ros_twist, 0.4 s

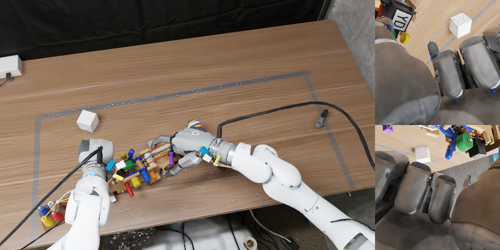R 437 74 182, -7 60 -80, -96 -25 -11, 78, tips -73 -118 233, -71 -211 234, -30 -145 134, -9 -147 131, 10 -153 122. L 456 236 178, 8 22 -97, 98 16 12, 56, tips -68 135 225, -66 203 227, -30 153 127, -9 155 123, 10 161 115. Camera 47 80 1131, 46 -9 -88, -19 -98 0

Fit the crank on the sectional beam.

right_twist: {linear: {x: 0.011, y: -0.108, z: 0.015}, angular: {x: -0.16, y: -0.09, z: 0.07}}
right_gripper: {position: 0.045}
right_thumb: {thumb_x: 0.010, thumb_y: -0.024, thumb_z: 0.002}
right_index: {index_x: 0.011, index_y: 0.026, index_z: 0.003}
right_middle: {middle_x: 0.000, middle_y: 0.000, middle_z: 0.000}
right_ring: {ring_x: 0.000, ring_y: 0.000, ring_z: 0.000}
right_little: {little_x: 0.000, little_y: 0.000, little_z: 0.000}
left_twist: {linear: {x: 0.006, y: 0.032, z: 0.029}, angular: {x: -0.25, y: -0.19, z: -0.17}}
left_gripper: {position: 0.060}
left_thumb: {thumb_x: 0.000, thumb_y: 0.000, thumb_z: 0.000}
left_index: {index_x: 0.000, index_y: 0.000, index_z: 0.000}
left_middle: {middle_x: 0.000, middle_y: 0.000, middle_z: 0.000}
left_ring: {ring_x: 0.000, ring_y: 0.000, ring_z: 0.000}
left_little: {little_x: 0.000, little_y: 0.000, little_z: 0.000}
